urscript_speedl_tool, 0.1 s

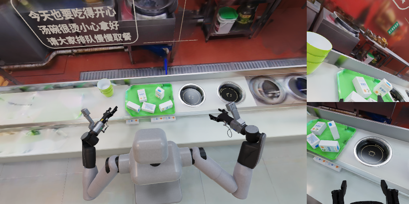R 383 965 413, -41 59 70, 87 3 49, 70. L -309 1036 485, 40 22 89, 76 -62 -20, 70. Camera 1322, -2 89 46, 100 2 0

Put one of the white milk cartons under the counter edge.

speedl(in_tool([0.000, 0.000, 0.000, 0.00, 0.00, 0.00]), a=5) # right
rq_move(0) # right
speedl(in_tool([-0.081, 0.091, 0.237, 0.14, -0.41, -0.22]), a=5) # left
rq_move(0) # left
